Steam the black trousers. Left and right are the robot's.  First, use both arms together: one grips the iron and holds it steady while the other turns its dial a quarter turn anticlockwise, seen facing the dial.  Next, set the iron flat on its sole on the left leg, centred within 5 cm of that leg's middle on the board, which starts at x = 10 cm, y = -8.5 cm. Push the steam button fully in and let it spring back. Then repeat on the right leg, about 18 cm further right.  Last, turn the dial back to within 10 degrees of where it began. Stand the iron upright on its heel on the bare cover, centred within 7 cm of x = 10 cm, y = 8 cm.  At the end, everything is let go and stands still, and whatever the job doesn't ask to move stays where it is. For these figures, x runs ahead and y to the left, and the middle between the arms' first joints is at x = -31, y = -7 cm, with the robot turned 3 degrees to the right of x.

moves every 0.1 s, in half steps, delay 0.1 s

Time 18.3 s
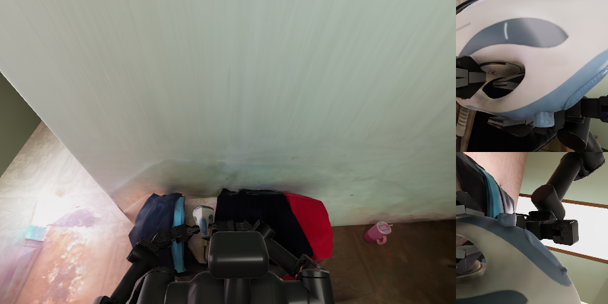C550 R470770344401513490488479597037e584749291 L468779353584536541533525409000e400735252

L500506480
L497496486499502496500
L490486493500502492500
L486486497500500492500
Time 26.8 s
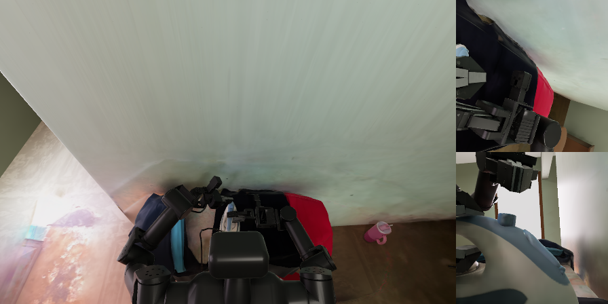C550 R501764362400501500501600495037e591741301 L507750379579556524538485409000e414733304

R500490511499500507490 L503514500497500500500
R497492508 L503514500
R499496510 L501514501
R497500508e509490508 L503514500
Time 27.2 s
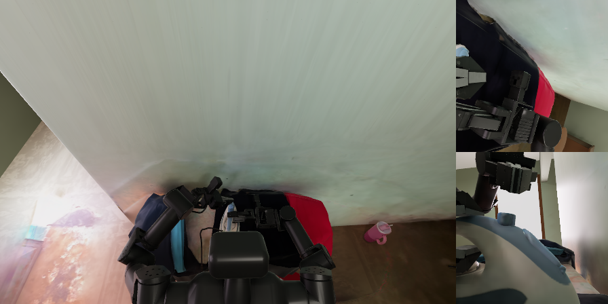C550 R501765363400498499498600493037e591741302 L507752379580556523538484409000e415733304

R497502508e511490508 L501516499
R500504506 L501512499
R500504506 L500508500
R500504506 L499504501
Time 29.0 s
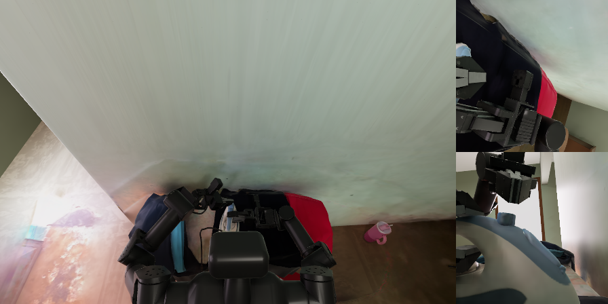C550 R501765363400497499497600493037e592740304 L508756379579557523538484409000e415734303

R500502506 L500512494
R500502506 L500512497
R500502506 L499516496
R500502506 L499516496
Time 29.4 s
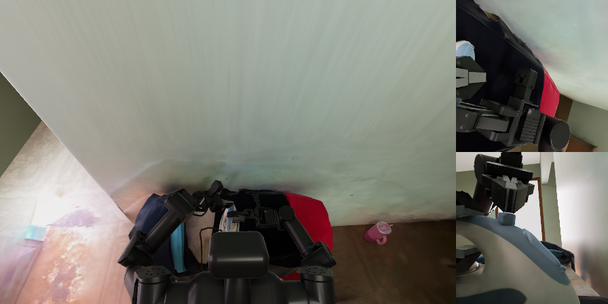C550 R501765363400497499497600493037e592740304 L508758378579557523538485409000e414735302

R500502506 L497518497
R500502506 L497520497
R500502506 L497514497
R500502506 L497510497
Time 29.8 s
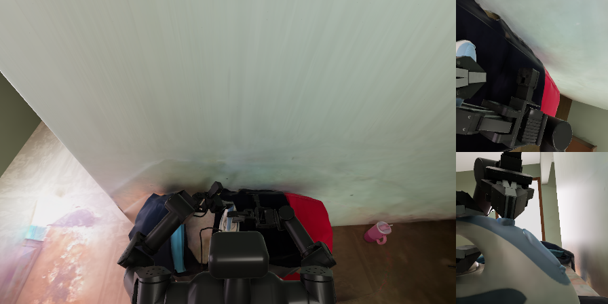C550 R501765363400497499497600493037e592740304 L508760377579556523537485409000e414735301

R500502506 L497510497
R500502506 L497510497
R500502506 L497510497
R500502506 L497508497
R500502506 L497508497
R500502506 L497508497
R500502506 L497508497
R500502506 L497510497
R500502506 L497508497
R500502506 L497508497
R500502506 L497508497
R500502506 L499498499
R500502506 L499486501
R500502506 L499476504
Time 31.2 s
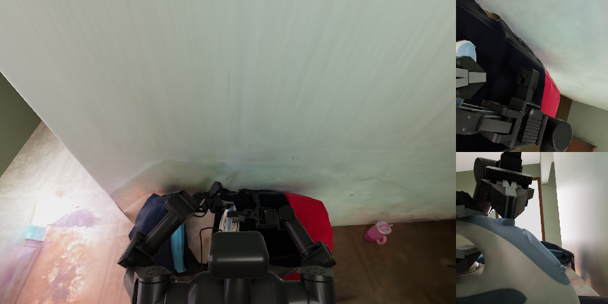C550 R501765363400497499497600493037e592740304 L508760377579557523538485409000e414735301

R500502506 L500468506
R500502506 L501472504
R500502506 L504474504
R507478507 L511458506
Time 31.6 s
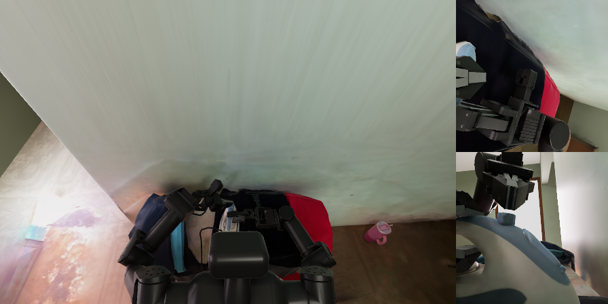C550 R501765363400497499497600493037e592740303 L507757378578558523538484409000e415734303

R516454507 L517438506
R545448508e544482493 L544438507
R562446511501504507490e549476496 L565454508
R562458511503504506490 L572466504
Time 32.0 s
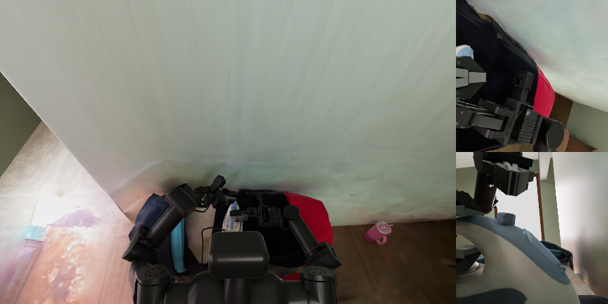C550 R506761364400500500500600492037e597738302 L512749379578558523539484409000e420734308

R564466510501502507490 L572480507
R569472510503500508490 L575488510
R569480515503502506490 L575492504
R571474520503504506490 L575492504e547488530
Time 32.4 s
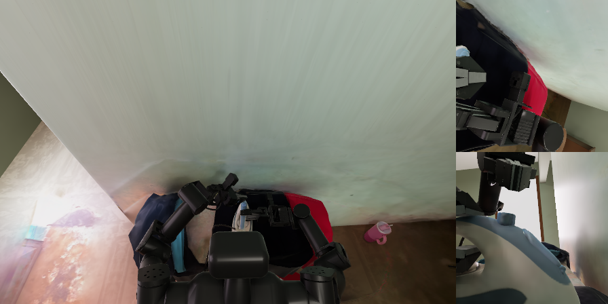C550 R519760364400500500500600492037e604734302 L526747380578558523538484409000e431734314

R572474515503502506490e538462510 L576492505e545484531
R572476515503502506490e540458511 L572492507
R568486514 L574496505
R559490514 L568502505
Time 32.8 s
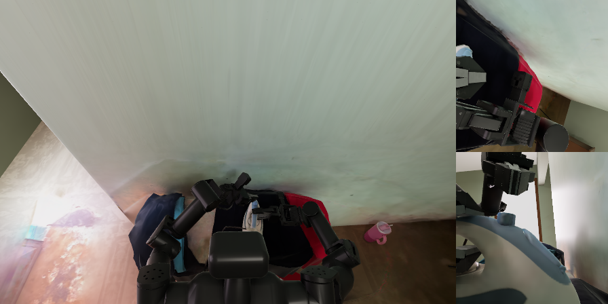C550 R534760366400499502499600493037e610728303 L540747381578558523538484409000e440732318

R551490514503502506490 L558504504
R535484513503502506490 L542502503e516482518
R524492510501502507490 L528508503e501484516
R516498510501502507490e506484511 L514514506
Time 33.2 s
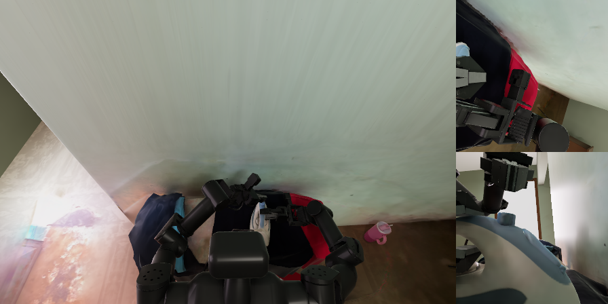C550 R543762366400499502499600493037e612725304 L550749381579557523538484409000e447731320

R511500508e506484511 L510516504
R510494507 L511512503
R507488510 L511506500
R504494510 L507506499e490488510
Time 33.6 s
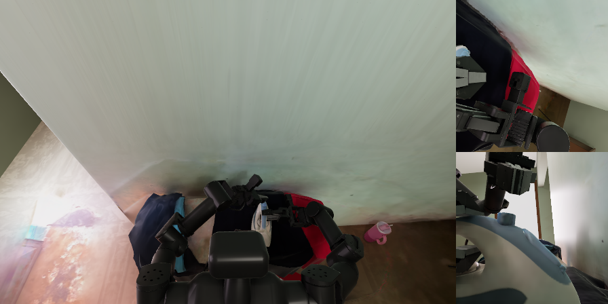C550 R545764366400497502497600493037e613723306 L552752382578558523538485409000e447730321

R503498508 L504504499e483484511
R501502507 L497508506
R500504506 L499504504
R501508504 L500506503
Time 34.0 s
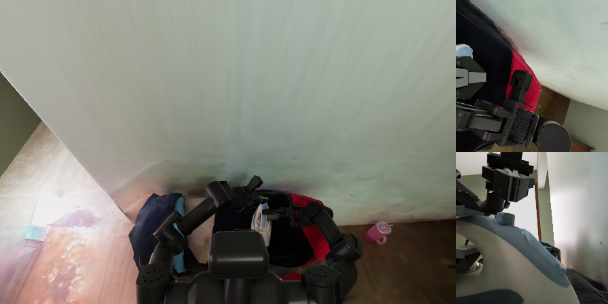C550 R545764367400496502495600493037e612723306 L553755382579557523538484409000e445729322

R503508503e503492506 L500504503
R503508503e504490504 Le492490506
R504508501 Le492490509
R504508501 L499494504
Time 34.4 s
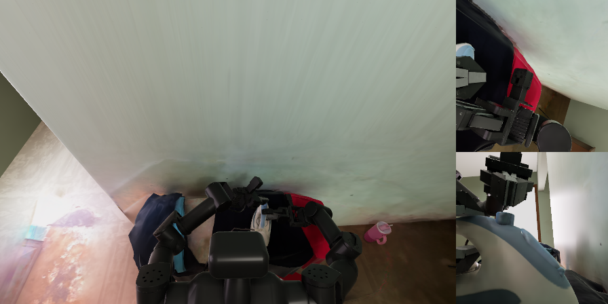C550 R545765367400494502494600494038e612723307 L553756382579557523538484409000e444729322

R504506501 L500492503
R504506501 L501494501
R504508501 L501494501
R504508501 L501494501
R504506501 L500496500
R504506501
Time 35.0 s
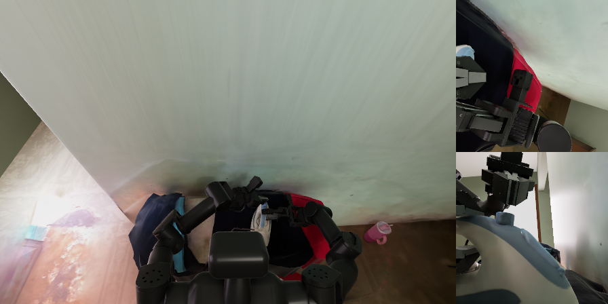C550 R545765368400494502494600494038e612722307 L553756382579557523538484409000e444728323

R504508501
R504508501
R504506501
R504506501
R504508501 L500506497
R504508501 L499512496503502500500
R504506501 L497520494
R504506501 L499524493
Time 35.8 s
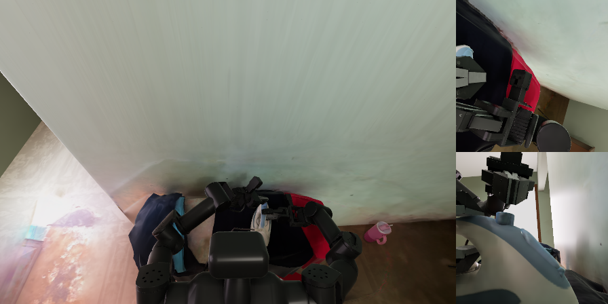C550 R545765368400494502494600494038e612722307 L553756382579556523537485408000e443728322

R504508501 L499522493
R504508501 L500522494e490494504
R504506501 L499522496e489492506
R504506501 L494522497
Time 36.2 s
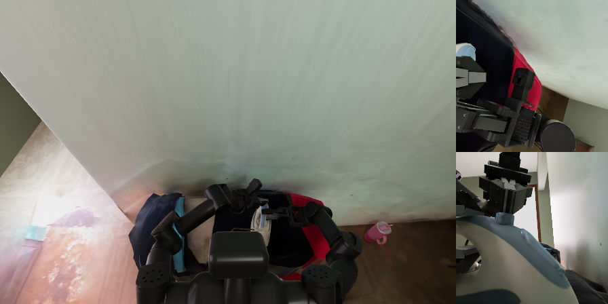C550 R545765368400494502494600494038e612722307 L553758381580556523537485408000e442729322

R504508501 L494518497
R504508501 L496516499
R504506501 L496514499
R504506501 L496514499
R504508501 L496514499
R504508501 L496512499
R504506501 L496510499
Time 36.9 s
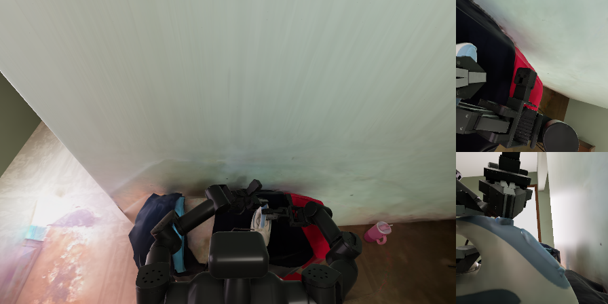C550 R545765368400494502494600494038e612722307 L553759381580556523537486408000e441728322

R504506501 L496510499
R504508501 L496510499
R504508501 L496510499
R504506501 L496508499
R504506501 L496508499
R504506501 L496510499
R504506501 L496510499
R504506501 L496508499
R504506501 L496508499
R504506501 L496498501
R504506501 L497486503
R504506501 L499476504
R504508501 L503468506
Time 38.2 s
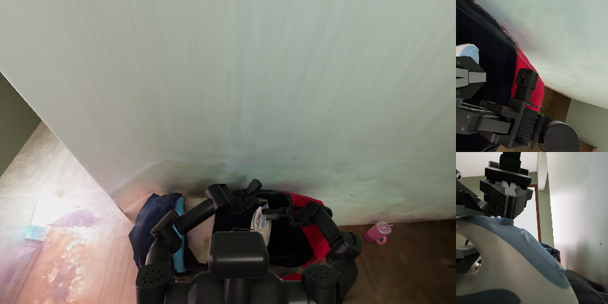C550 R545765368400494502494600494038e612722307 L552759381579557523537485408000e441728323

R504508501 L506468506
R504506501 L504472504
R504480499506500497490 L503452500e492476517
R503456494511500497490 L500432497e489470520
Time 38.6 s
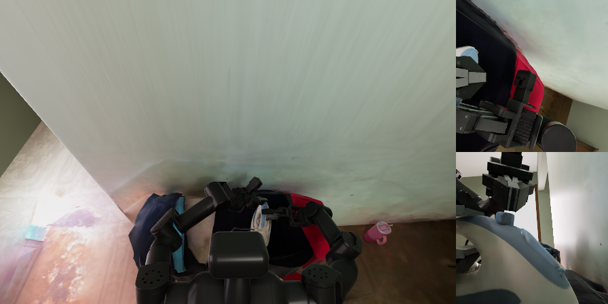C550 R545764367400495502495600494038e613722307 L552756382578558523538485409000e441726324

R493436487525498500490 L470428499507500499500
R480418483535496507490 L446434494508500497500
R469428483534494508490 L432456495508500497500
R467450485528496506490 L429472492507502496500
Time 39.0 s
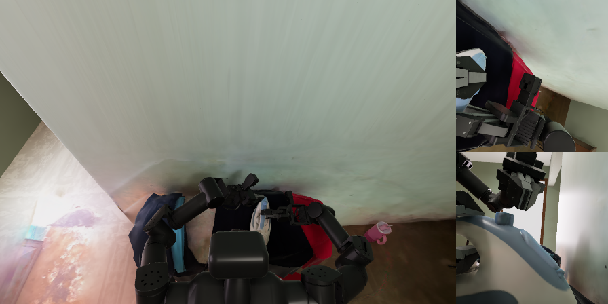C550 R543756364400498499498599511038e619720301 L544746381578557524538488408000e434722325

R469464486525496506490 L432482489506502497500
R467466485525496506490 L431486490508500497500
R463468486525496506490 L432490486507500496500
R462470485525496506490 L429496486506500497500
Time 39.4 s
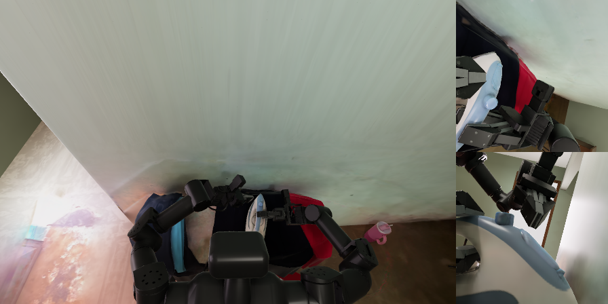C550 R536753361400499496498596529038e621720297 L530744378579556526537491408000e421722320

R475474492514498506490 L458494492
R475476492514498506490 L458494492507500499500
R465474490523496506490 L446494483508502497500
R453470485527494507490 L429500483508502497500
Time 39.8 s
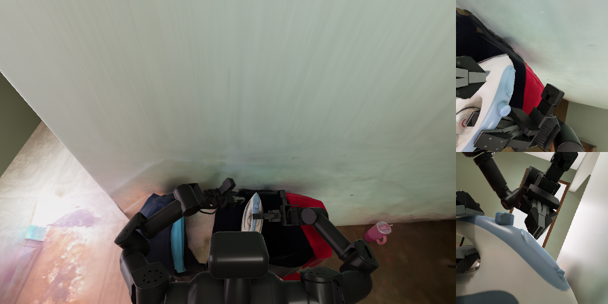C550 R531752358400500494497592540038e621721296 L519745376579555528537494407000e410721313

R448468485528494506490 L431504479508502497500
R445468485528496506490 L432508475510500499500
R450466485527496507490 L443508475508500497500e452496441
R448468485527494507490 L445512473508502497500e456494439
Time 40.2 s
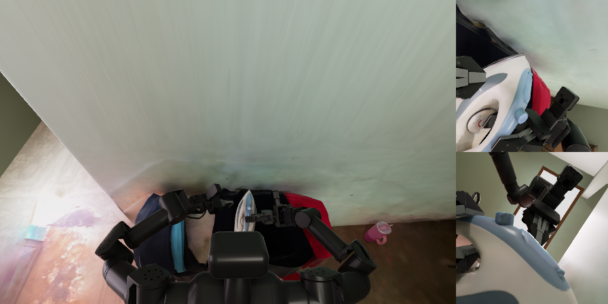C550 R521750355400501491496582556038e620723295 L505747373579552531537499407000e398718302

R442470485528494506490 L443516469508502497500
R448470485525496506490 L449516472507500499500
R446474483525496506490 L449516472507500499500
R445478485528494506490 L445514470510502499500
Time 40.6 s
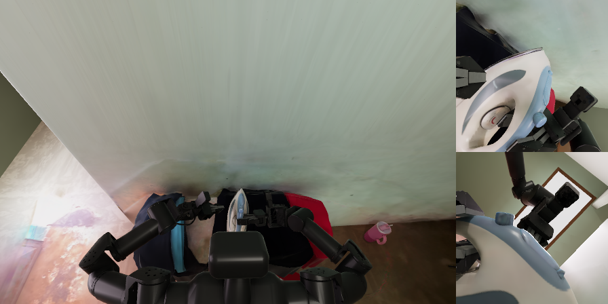C550 R512748352401503488494571570038e617726295 L494751368580550533536504407000e389715291

R446474483524494507490 L448516473507502499500
R446476486525494506490e470528501 L449518472507502499500
R442480487530494504490e466530503 L445522473508502500500
R446476489524496507490 L448522476506500500500
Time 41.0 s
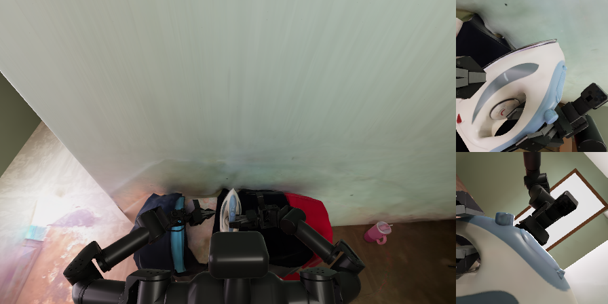C550 R502749349401506486492557581038e613730296 L483755363581547535535509407000e383708281

R446478489525496508490 L449524475507500499500
R443488489530494507490 L446526472508502497500
R449484486525494506490 L452526475504500499500
R450486490525494506490 L452526475506500500500
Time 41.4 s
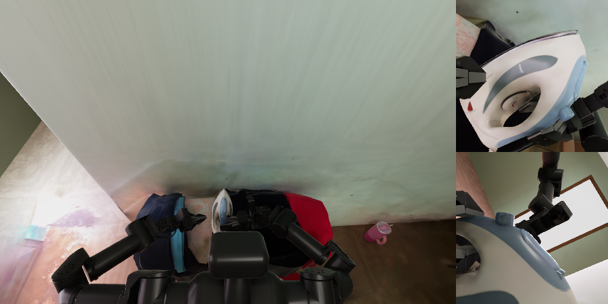C550 R491749346402508484489542590038e607735297 L472760358581545538535514407000e379701275

R445490493533494504490 L449526472510502499500
R452486494525494506490 L458524477
R452490494527496507490 L460526477504500499500
R446500497534496506490 L455524477510502499500
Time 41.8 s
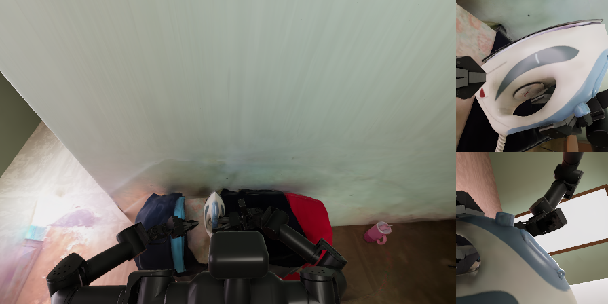C550 R482751345402511482485525596038e601737299 L463765353581543539535519408000e378697272

R460492494523494506490 L466522483
R463496497523494506490e465516504 L473518485504500499500
R458508506534496506490e459518504 L470516482510502496500
R453524502535494507490 L470530482507500499500
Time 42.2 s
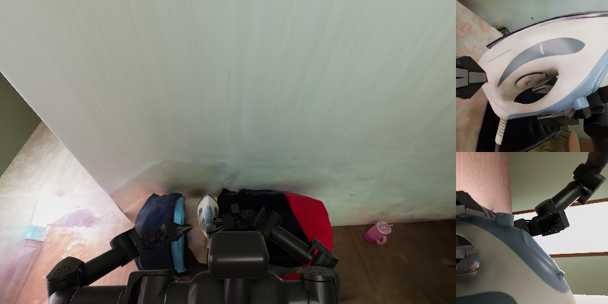C550 R475756344403515481482506598038e595740300 L455770350582541541534523409000e377697270

R463540500535494504490 L484528490506500497500
R477524503521496504490 L501510496
R486516506517498506490 L511508503
R489518509520498506490 L520504506
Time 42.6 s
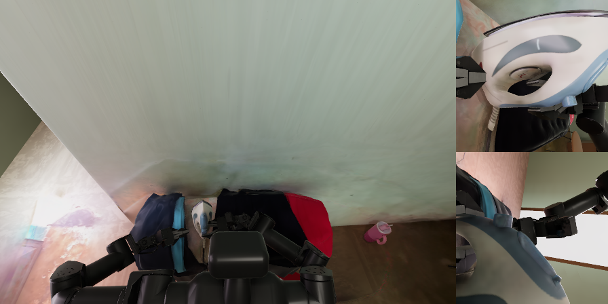C550 R470765344404518481478487597038e588743301 L452776347582539542534526410000e378700270

R492514509513498504490 L518502507
R497516508 L521500513504500499500e508526494
R500520511 L525502514e508530494
R503518511 L524498510
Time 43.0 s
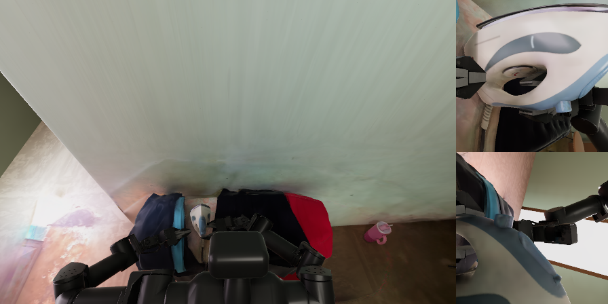C550 R468768343404517479476479595038e585744301 L454778349581540543534527410000e379704269

R504514513 L524496507
R507512513499504496490 L521494510
R507512513499504496490 L521492513
R507512513499504496490 L520490511
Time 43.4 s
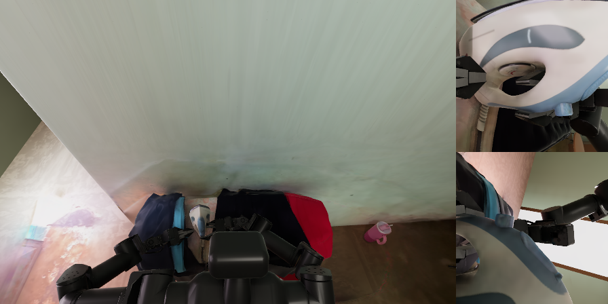C550 R467769343404516479476478595038e584744301 L457780350581540543534526410000e380707269

R507512513500504497490 L517490511
R507512513500506497490 L516490510
R507510513499506496490 L516492510
R509510514499504496490 L514492508
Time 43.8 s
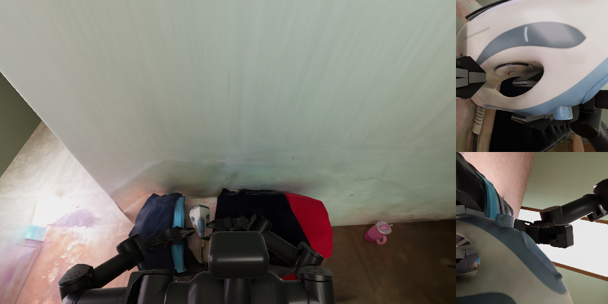C550 R467769343403516480476478595038e584744301 L459781351581539543534526410000e381709269

R509510514 L511490508
R509508514 L508490506
R507508513 L507490504
R507508513 L507490504
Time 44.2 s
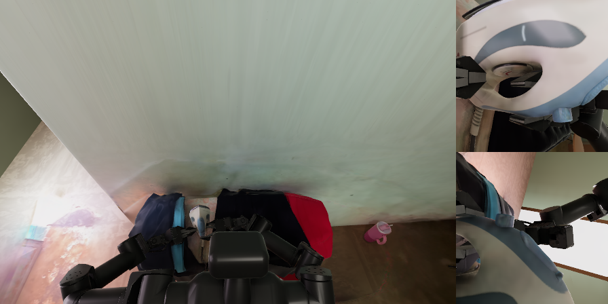C550 R467769343404516479476478595038e584744301 L460781351581539543534526410000e381710270

R507508513 L507488504
R507508513 L507488504
R507508513 L504490504
R507508513 L503494503
R507508513 L501496501
R507508513
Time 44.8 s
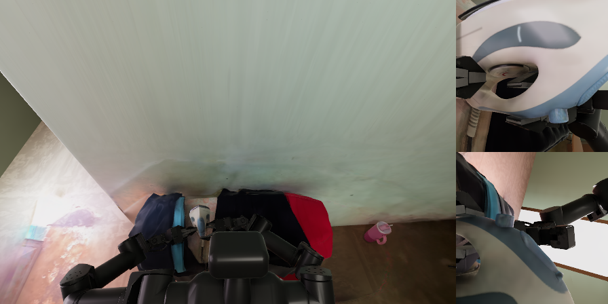C550 R467769343404516479476478595037e584744301 L461780352582538543534527410000e381710270

R507508513
R507508513
R507508513
R503508508 L517500494496496501500
R499508501 L534498489492492506500
R500506500 L524496496493496504500
R501506499 L503494508
R501506496 L486496520500500500500
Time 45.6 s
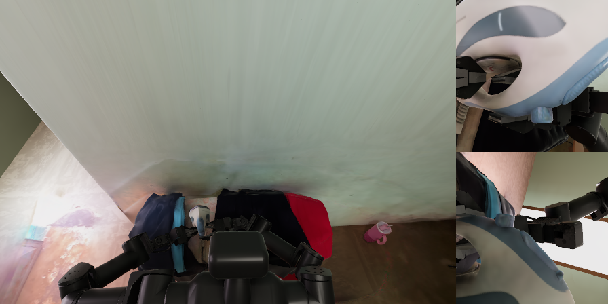C550 R467769343403517481477478595037e584744301 L465779351580541544536524410000e381708270

R500504494 L486492523
R501504496 L487486518501498496500
R503504494 L487480516503498492500
R503504494 L490478516503496489500
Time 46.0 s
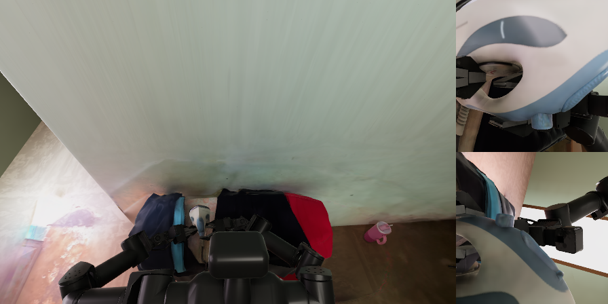C550 R467769343403517482478479595037e585744300 L464778352582540541535522409000e381709270

R501504493 L493478516503496489500
R500504492 L496476516504496490500
R500504492 L497474514504498490500
R500504492 L497472514503498489500
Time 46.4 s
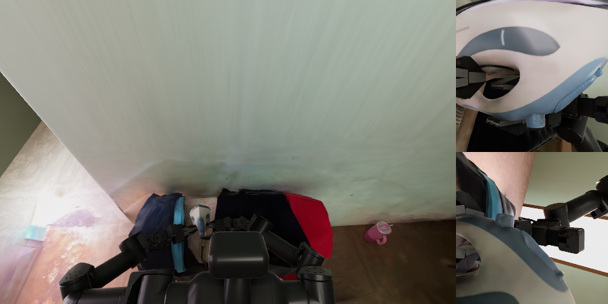C550 R467769343403517482479478595037e585744300 L464775352584535541537520409000e381709270

R500504492 L497472514503496489500
R499504493 L497472514503496489500
R499504493 L496472516503496489500
R499504493 L494474514504496490500
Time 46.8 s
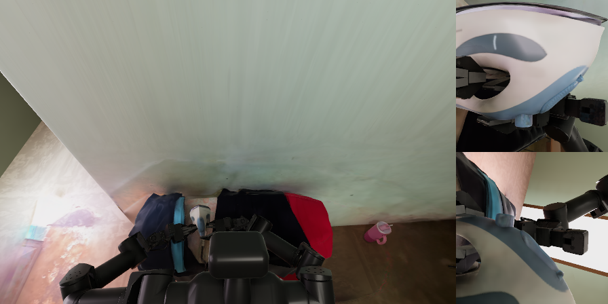C550 R467769343403518482479478595037e585744300 L464772352587529541538517409000e381710270

R499504493 L494474514504496490500
R499504493 L494474514503498489500
R499502493 L496476516501498490500
R499502493 L496482516503496494500
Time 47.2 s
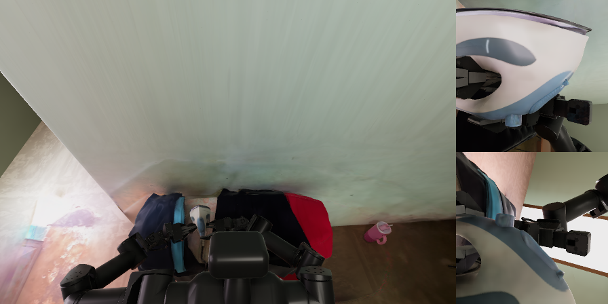C550 R467769343403518482478478595037e585744300 L464769352589523540538514409000e382710269

R499502493 L494486517503496497500
R500504497 L501494499503496500500
R501504501 L508502480503496503500
R500502500 L490498473
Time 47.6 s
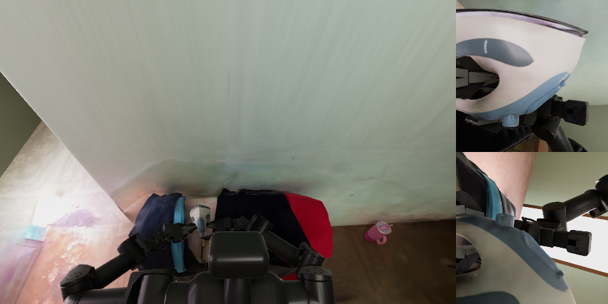C550 R467770343403518482478478595037e585744300 L465768351588522542540515409000e381710269

L470496470
L448496473
L443498475
L450502476
